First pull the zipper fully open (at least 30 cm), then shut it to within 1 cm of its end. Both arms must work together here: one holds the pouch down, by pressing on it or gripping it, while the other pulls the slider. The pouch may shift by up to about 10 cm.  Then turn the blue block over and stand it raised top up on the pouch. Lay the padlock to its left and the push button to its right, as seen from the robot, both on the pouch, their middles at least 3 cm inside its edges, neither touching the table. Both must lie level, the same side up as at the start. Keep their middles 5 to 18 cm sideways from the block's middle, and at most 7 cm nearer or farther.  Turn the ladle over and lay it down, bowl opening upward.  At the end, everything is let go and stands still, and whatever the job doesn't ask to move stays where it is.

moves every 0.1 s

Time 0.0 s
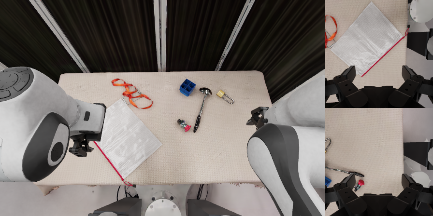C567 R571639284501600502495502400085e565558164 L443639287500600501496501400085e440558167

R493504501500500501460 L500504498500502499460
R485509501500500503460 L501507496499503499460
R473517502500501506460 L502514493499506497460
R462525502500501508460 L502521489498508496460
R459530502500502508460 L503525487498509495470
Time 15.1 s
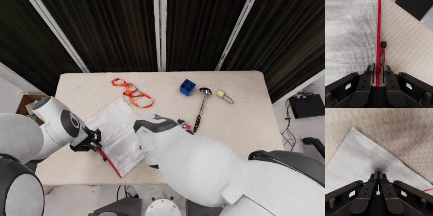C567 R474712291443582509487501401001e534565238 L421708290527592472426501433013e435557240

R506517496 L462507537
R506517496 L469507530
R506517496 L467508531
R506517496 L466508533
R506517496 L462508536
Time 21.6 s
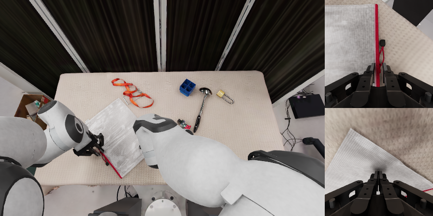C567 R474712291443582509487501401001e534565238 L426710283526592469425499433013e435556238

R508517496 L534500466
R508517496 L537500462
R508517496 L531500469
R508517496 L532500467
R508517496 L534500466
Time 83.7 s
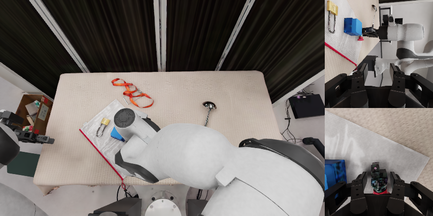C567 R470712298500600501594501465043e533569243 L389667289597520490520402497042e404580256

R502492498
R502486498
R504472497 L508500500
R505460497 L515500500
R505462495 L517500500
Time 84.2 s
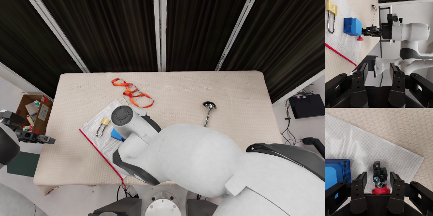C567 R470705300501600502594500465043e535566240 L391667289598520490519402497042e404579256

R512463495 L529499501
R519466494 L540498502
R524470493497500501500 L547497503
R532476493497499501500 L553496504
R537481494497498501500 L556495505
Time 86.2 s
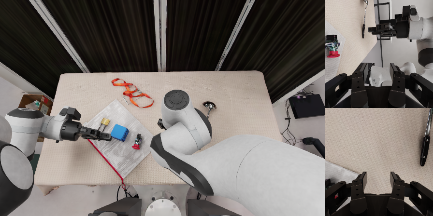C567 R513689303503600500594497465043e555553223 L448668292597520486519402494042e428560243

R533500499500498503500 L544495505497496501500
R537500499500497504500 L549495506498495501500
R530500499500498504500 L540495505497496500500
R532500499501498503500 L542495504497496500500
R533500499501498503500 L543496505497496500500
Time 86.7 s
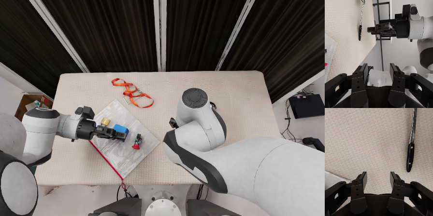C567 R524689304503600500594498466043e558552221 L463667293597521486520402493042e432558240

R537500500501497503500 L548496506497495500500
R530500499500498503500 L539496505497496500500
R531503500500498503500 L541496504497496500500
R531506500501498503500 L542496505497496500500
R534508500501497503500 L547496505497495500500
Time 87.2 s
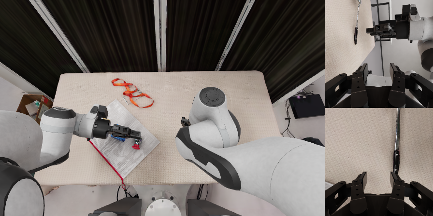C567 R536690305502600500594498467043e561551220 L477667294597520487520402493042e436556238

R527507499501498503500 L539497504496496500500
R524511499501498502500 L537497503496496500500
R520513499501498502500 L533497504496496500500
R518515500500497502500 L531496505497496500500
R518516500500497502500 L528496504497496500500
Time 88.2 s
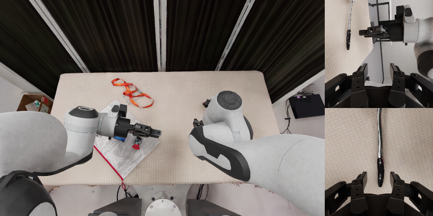C567 R548695305502600500595498467043e562552223 L496667295597521487520402493042e441555236

R508513502500498502500 L514497503496496500500
R509513502 L515497503496496500500
R508511502 L513497503497496500500
R506510502 L510497503497496500500
R504508501 L507496503497496500500
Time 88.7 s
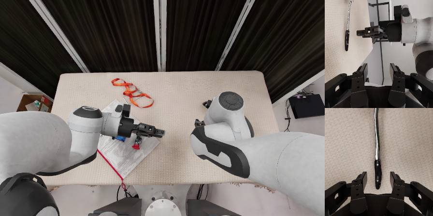C567 R550697305502600500595498468043e562553225 L499667296597521487520402493042e442555236

R503507501 L505496503496496500500
R503506501 L504496503496496500500
R503506501 L504497502497497500500
R503506501 L502498501
R502505501
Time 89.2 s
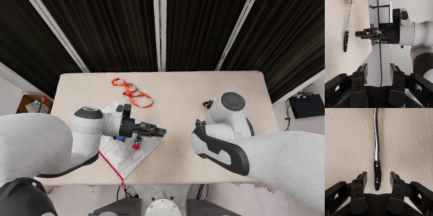C567 R551698305501600500595499469043e562553226 L500667296597520489520402496042e442555235

R500503500
hold
hold
R498498500
R498498500
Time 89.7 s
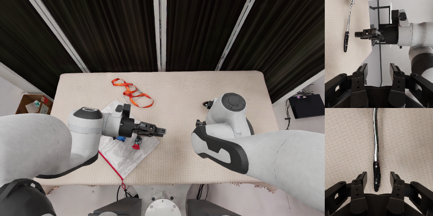C567 R551699305500600500595500469043e562553227 L500667296597520490520402497042e442555235

R498498500
R498498500
R499498500
R499498500
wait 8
R500505500500500500509
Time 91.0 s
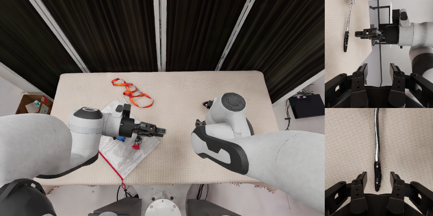C567 R551699306500600500595500469045e562553227 L500667296597520490520402497042e442555235

R500509501500500500509
R499519502500500500505
R499527503
R499528503
R500530503
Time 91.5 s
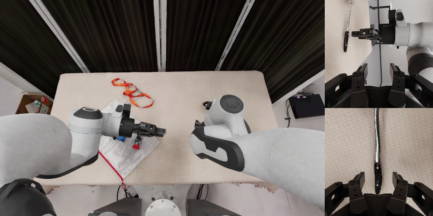C567 R551703305500600500595500469052e562554230 L500667296597520490520402497042e442555235

R500527504
R500524505
R500521506
R500519507
R500516507
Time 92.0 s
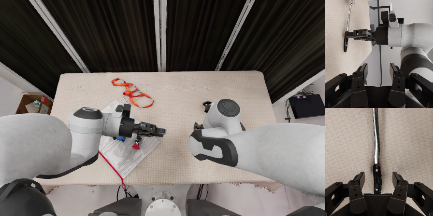C567 R551709305500600500595500469052e560557235 L500667296597520490520402497042e442555235

R500515507
R500516507
R500516507
R500514507
R501512507
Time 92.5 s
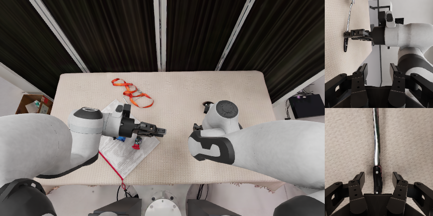C567 R551711305500600500595500469052e560558238 L500667296597520490520402497042e442555235

R501509507
R501508507
R501507507
R501507507
R501507506
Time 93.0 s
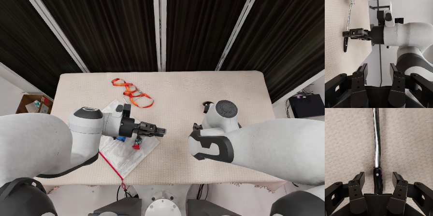C567 R551712306500600500595500469052e560559239 L500667296597520489520402497042e442555235

R500506504
R500504502
hold
hold
R500498499
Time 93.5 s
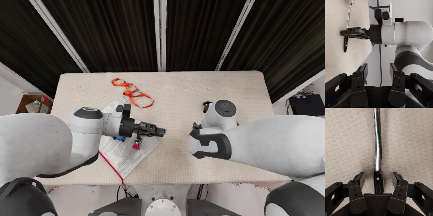C567 R551714307500600500595500469052e560560241 L500667296597520489520402497042e442555235

R500497499
R500498499
R500498499
R500498499
R500498499
R500498499
R500498499
R500498499
R500498499
R500498498
R500499498
R500499498
R501500497
R501500497
R501500497500500500460
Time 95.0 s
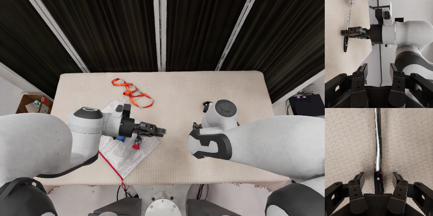C567 R551713307500600500595500469050e560560241 L500667296597520489520402497042e442555235

R500500498500500500460
R500500499500500500460
R500500500500500500462
R500500500500500500472
R500500500500500500481
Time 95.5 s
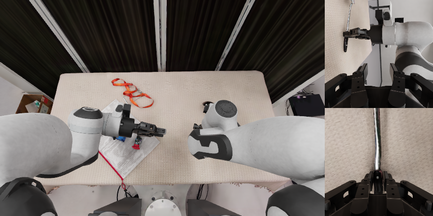C567 R551713306500600500595500469019e560559240 L500667296597520489520402497042e442555235

R500500501500500500481
R500500501500500500481
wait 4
R500492501
R500484501
R499469500500500502490
R499457499500500503490
R499460498500499503490
R497462496501498508490
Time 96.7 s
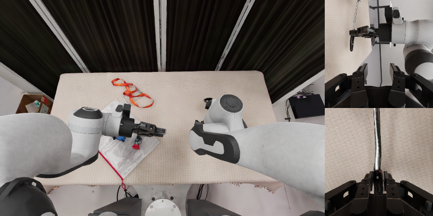C567 R550704308497600501595503469019e561555233 L500667296597520489520402497042e442555235

R495467494502497513490
R493474492502495519490
R492477492503494521490
R491479493504493523490
R490480495504493524490
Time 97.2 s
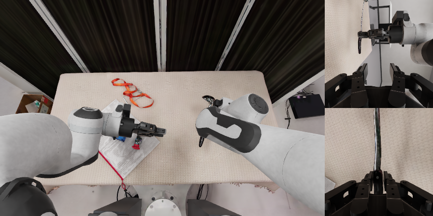C567 R547695306472596503593528474019e564552224 L500667296597520489520402497042e442555235

R489480496504493524490
R489480497504493525490
R489479500504493525490
R490478502504494526490
R490478504504494526490
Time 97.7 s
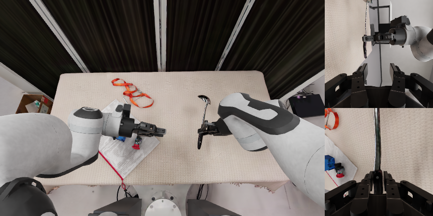C567 R543688303443582504581557483019e566551221 L500667296597520489520402497042e442555235

R490479504505494526490
R491480505504494526490
R491483505504494525490
R492485505503494525490 L505501499
R492487505503494526490 L510502498
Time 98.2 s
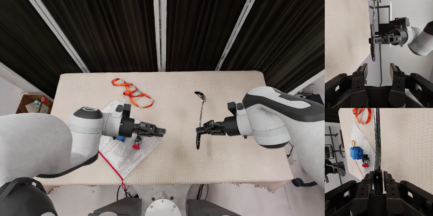C567 R538679302419559503559580493019e570552224 L500667296597520489520402497042e443555235

R492488505503493526490 L522505496
R492489505503493526490 L533507494
R488491505502494525490 L543510494
R483493506502494524490 L549514493
R483497505501495520490 L549517493500497502500
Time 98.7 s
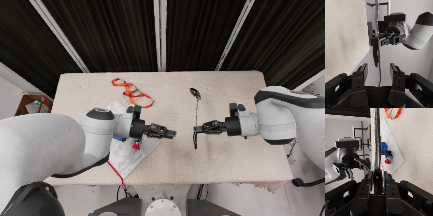C567 R533673301405531499531595501019e573556233 L512667294597519487518402497042e445555236

R485501505500496515490 L544517494500497502500
R489503505499497510490 L534515496500497502500
R494504505499497506490 L527514499501497502500
R497503505499498503490 L522512501501496502500
R500503505498498502490 L520511503501496502500
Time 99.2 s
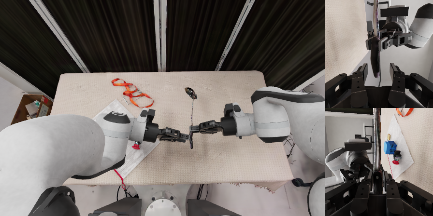C567 R529672301403522497522597502019e574559239 L523670292597519487518402497042e450556237

R500503504 L519510503501497502500
R500503503498499502490 L517510503500497502500
R500504502498499502490 L514509504500497502500
R501504502 L514509505501497502500
R501503502 L514509505501497502500
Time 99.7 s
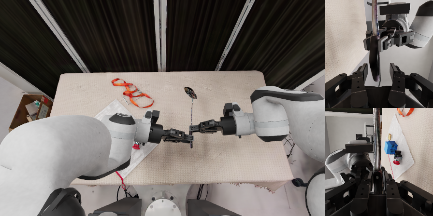C567 R529673302402521496521598502019e574559240 L527671291597518487518402497042e451557238

R501502502 L515510504501497502500
L513510504500497502500
L511509504500497502500
R501498499 L508508505500497502500
R501498498 L506507506501497502500
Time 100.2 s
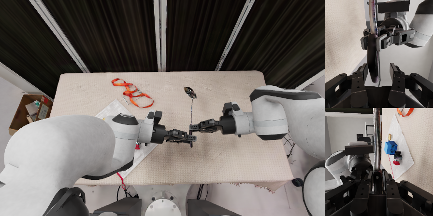C567 R529673303402520496520598501019e575560242 L529671291597518487518402497042e452557238

R501498498 L506507506501497502500
R501499498 L506507505501497502500
R501499498 L505506503
R500499498 L504505501
R500499498 L502503501
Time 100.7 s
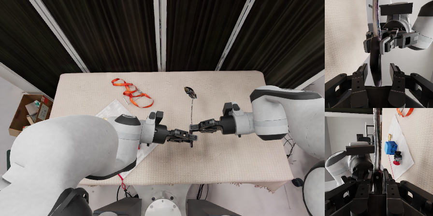C567 R529673303402520496520598501019e575560242 L531673292597520490520402497042e453557239

R500499498
R500499498
R500499498
R500499498
R500499498
R500499498
R500499498
R499500498
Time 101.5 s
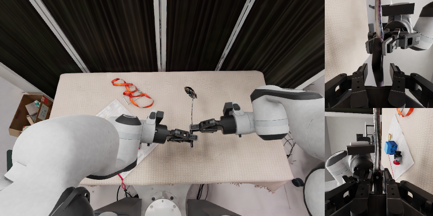C567 R529673303402520496520598501019e575560241 L531673292597520490520402497042e453558239

R499500498
hold
hold
hold
hold
hold
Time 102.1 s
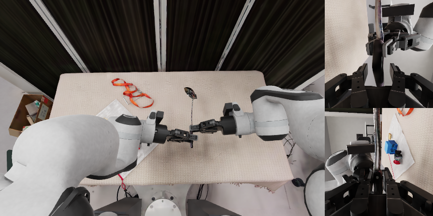C567 R529673302402520496520598501019e575560241 L531673292597520490520402497042e453558239

L499499500500500500460
L499499500500500500460
L499499500500500500462
L499499500500500500472
L500498500500501500481
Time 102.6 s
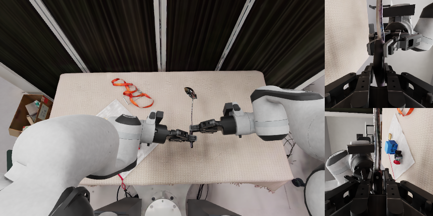C567 R529673302402520496520598501019e575560241 L531674292597520490520402497019e453558239

L500498500500501500481
L500498499500501500481
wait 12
R501502501
R501502501
R501502501
R501502501
hold
hold
hold
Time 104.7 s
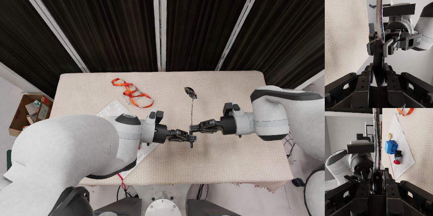C567 R529673302402520496520598501019e574560241 L530674292597521489520402496019e453558239

R501502501500500499531
R501502501500500499531
R501502501500500499531
R500499500500500501521
R499498499500499501512 L499504500
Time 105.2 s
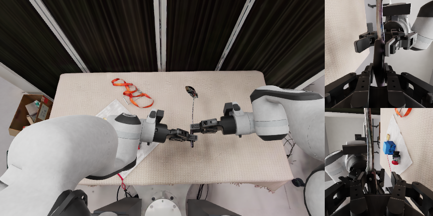C567 R530674303403522496522598501049e574560241 L531671292597520489519402496019e453557238

R499497499 L498506500
R499497499 L498507499
R499497499 L498507499
R499497499 L498507500
R499497499 L499506501
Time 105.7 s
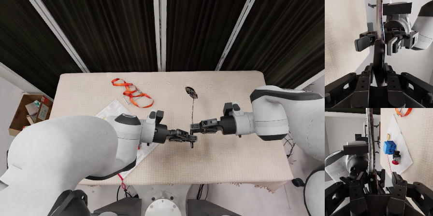C567 R529673302402522496522598501050e574560241 L531672292597520489519402497019e453557238

R499498499 L499505502
L499504502
L500502502
R508498500 L500501502
R515497501 L500500502
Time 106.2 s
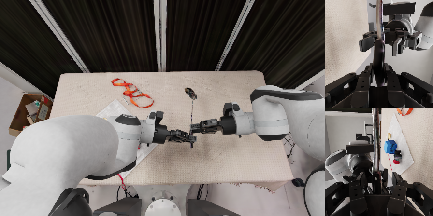C567 R530673302402521495521598501050e575560241 L530673291597521489520402497019e453557239

R529494502 L501501502501499502490
R541491503 L502503502501499504490
R543491503 L503503502501499505490
R546490504 L505504501501499509490
R546490504 L507505500501499513490
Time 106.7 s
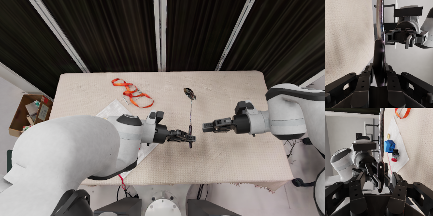C567 R543670302402521496521598503050e578560240 L530677292596527490527404496019e454557238

R544491504 L508504499500498515490
R546491504 L509503498499498516490
R547491504 L509503498499497518490
R546492504 L508504498499497518490
R547492505 L507505498499497518490
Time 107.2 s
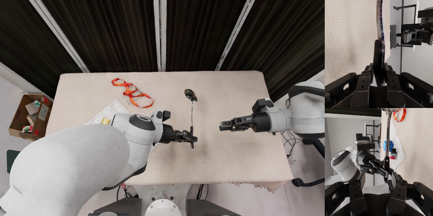C567 R560666303402521496521598503050e583561240 L532681293588547493547412496019e455555233

R547491505 L506505497499498519490
R546492505 L505506498499498518490
R547491505 L506507499500497519490
R548491505 L506508499500497520490
R542493505 L506507499499497518490
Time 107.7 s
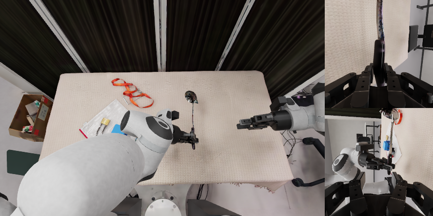C567 R576662304402521496521598503050e588563242 L533686292574567495567426496019e458555229

R536494505 L507508499499497520490
R530496505 L506511500500496523490
R520498504 L507514501500495526490
R512499504 L509517501501495527490
R506500503 L511519501501494527490
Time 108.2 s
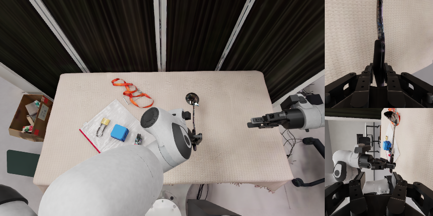C567 R585661304402521496521598502050e592565243 L535690292550587496587450497019e462555227

R503500503 L510521503501494527490
R502500502 L509522504501493527490
R502499502 L508523506502493527490
R502499502 L507524507502493526490
R502500502 L508526506502493525490
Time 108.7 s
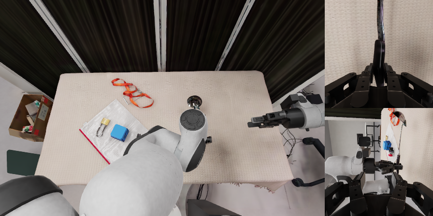C567 R585661305402521495521598502050e592566244 L537698291517599499599483499019e470558229

R501500501 L506530505501494519490
L505531505500495513490
L503530505500495509490
L501526505500496507490
L501518505500496505490
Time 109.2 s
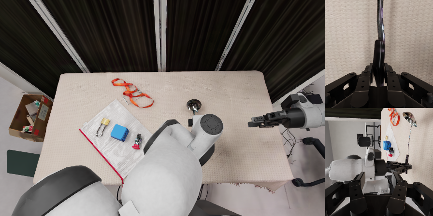C567 R586661305402521496521598501050e593566244 L538708292502600500600498502019e479564232

L502513504500497503490
L503510503500497502490
L502509503500497502490
L502510503501497501490
L503510502501497501490
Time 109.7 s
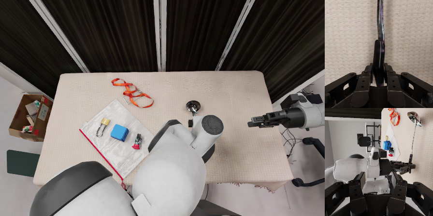C567 R585661305402521495521598501050e593566244 L538712292500600499600500502019e482567234

L503509502501497500490
L504507503501497500490
L504504503501497500490
L505502503501497500490
L505501502501497499490
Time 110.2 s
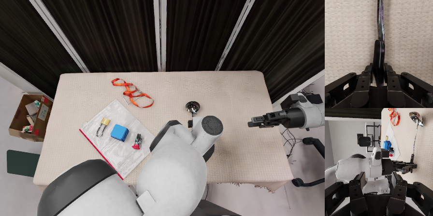C567 R585661305402521495521598501050e593566244 L538714292500600499600500502019e483568235

L504500502501497499490
L504501502501497499490
L503501501
L503501501
L502501500
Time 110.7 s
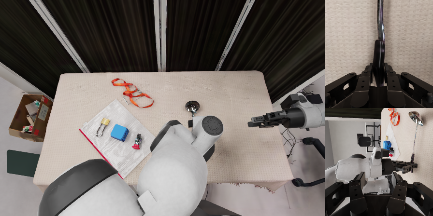C567 R585661305402521495521598501050e593566244 L538714293500600500600500504019e484568235

hold
hold
hold
hold
L500499500500500500531
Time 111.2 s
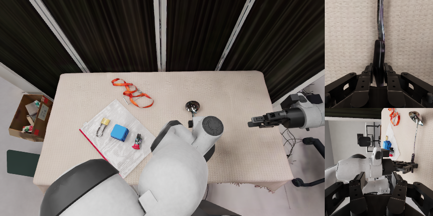C567 R585661305402521495521598501050e593566244 L539714293500600500600500505019e484568235

L500499500500500500531
L500499499500500500531
L499500499500500500522
L499500499500500501512
hold
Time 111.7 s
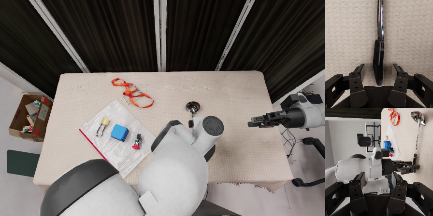C567 R585661305402521495521598501050e593566244 L539714293500600500600499505050e484568235

hold
L498500499
L498500500
L498500500
L498501500
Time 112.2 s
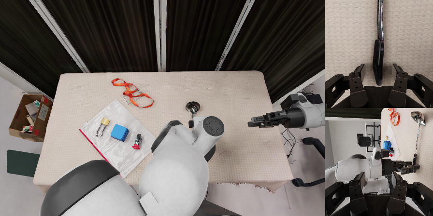C567 R585661305402521495521598501050e593566244 L539714293500600500600500505050e484568234

L498501499
L498501499
L499493499
L499486499
L499468499
L499451499
L495435499
L491427498
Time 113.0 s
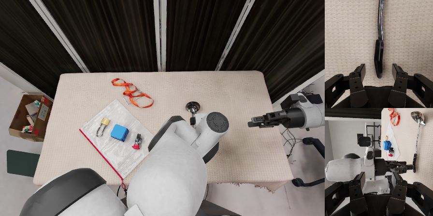C567 R585661305402521495521598501050e593566244 L539704294499600500600501505050e479564231

L482425497
L474427494
L468433492
L466437490
L471450489
